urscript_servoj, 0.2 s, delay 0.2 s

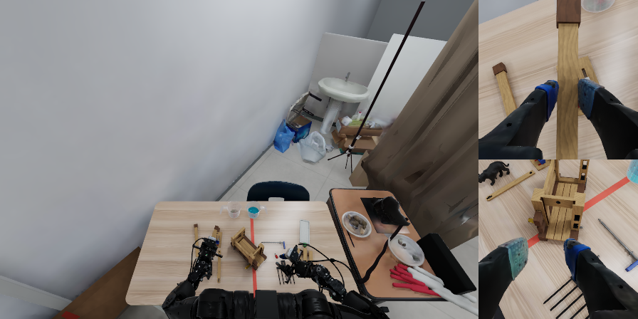R joints -15 71 -20 115 49 22 -8, 233 -110 204, 44 72 -53, 83 -55 -6, 31. L joints -8 -48 40 76 -38 10 -3, 362 236 101, 88 -11 -46, -23 -94 -23, 18. Camera -109 75 1221, 70 2 -71, 3 -100 1
servoj([-0.2689, 1.2424, -0.3524, 2.0049, 0.8526, 0.3829, -0.1371]) # right
rq_move(170) # right
servoj([-0.1381, -0.8357, 0.7057, 1.3302, -0.6559, 0.1779, -0.0551]) # left
rq_move(207) # left

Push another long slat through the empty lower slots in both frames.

servoj([0.1845, 0.8278, -0.6215, 2.0913, 0.8829, 0.2438, -0.7594]) # right
rq_move(171) # right
servoj([-0.0822, -0.8976, 0.8021, 1.3338, -0.3110, 0.2334, -0.4565]) # left
rq_move(255) # left
